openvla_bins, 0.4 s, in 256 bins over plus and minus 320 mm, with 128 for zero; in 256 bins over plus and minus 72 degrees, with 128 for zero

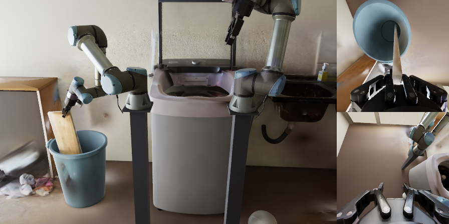R 247 -288 1184, -33 87 37, 7 -37 93, 66. L -746 24 2081, -47 75 46, -14 45 -88, 21. Camera 600, 0 -93 -36

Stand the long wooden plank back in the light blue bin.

128 128 128 128 128 128 192 132 131 120 131 127 130 0
